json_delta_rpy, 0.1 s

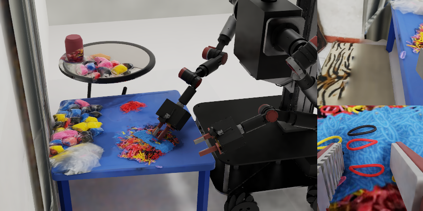R 499 121 28, 68 33 -66, 43 -90 -1, 33. L 390 397 141, 93 -1 -37, -1 -100 1, 70. Camera 810 1720 1118, -17 -85 -50, -98 19 0

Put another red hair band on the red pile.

{"right": {"position": {"x": 0.3, "y": -0.3, "z": -0.2}, "grip": 0.28}}
